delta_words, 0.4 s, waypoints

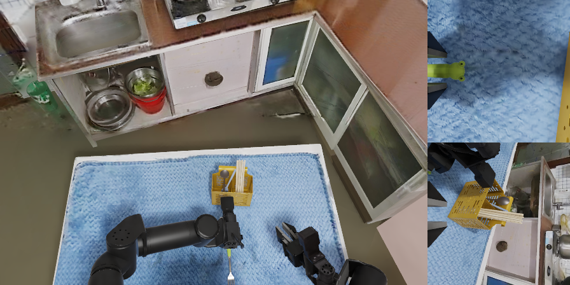R 207 1049 285, -41 50 77, 89 0 47, 18. L 44 1268 294, 0 100 1, 100 0 6, 31. Camera 1285, -1 87 50, 100 1 0

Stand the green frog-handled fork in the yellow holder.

R right 0 tipaway 0 open 1 L down 1 tipaway 0 close 31
